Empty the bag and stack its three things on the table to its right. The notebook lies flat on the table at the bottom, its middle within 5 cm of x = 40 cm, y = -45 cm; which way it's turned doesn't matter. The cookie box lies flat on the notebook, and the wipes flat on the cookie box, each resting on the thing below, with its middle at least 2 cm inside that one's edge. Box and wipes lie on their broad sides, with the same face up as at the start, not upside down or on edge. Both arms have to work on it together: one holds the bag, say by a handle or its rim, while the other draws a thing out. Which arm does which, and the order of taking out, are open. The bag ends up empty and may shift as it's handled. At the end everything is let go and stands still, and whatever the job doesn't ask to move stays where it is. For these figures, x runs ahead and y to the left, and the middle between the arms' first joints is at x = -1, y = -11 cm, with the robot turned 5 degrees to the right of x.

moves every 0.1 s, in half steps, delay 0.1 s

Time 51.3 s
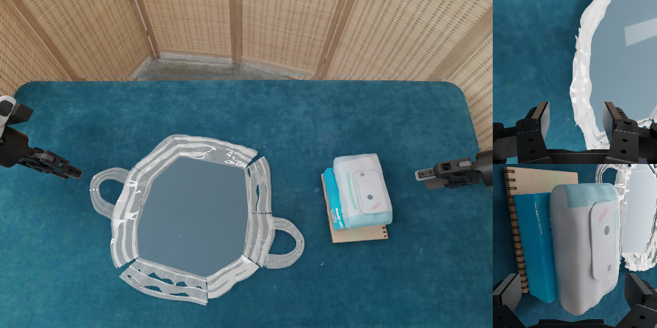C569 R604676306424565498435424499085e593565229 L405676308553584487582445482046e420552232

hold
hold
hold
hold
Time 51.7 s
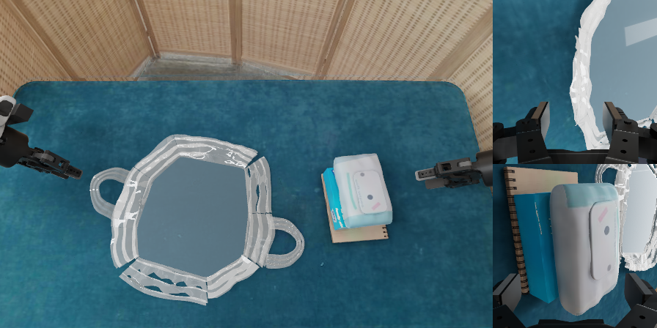C569 R604676306424565498435424499085e593565229 L405675308553584487582445482046e420552232

hold
hold
hold
hold
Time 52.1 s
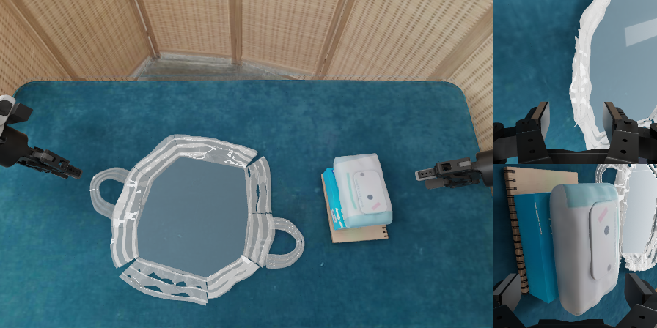C569 R604676306424565498435424499085e593565229 L405675309553584488582445482046e420552232

hold
hold
hold
hold
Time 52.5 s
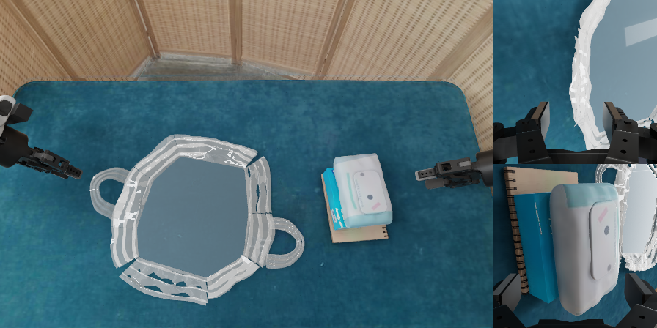C569 R604676306424565498435424499085e593565229 L405675308553584487582445482046e420552232

done
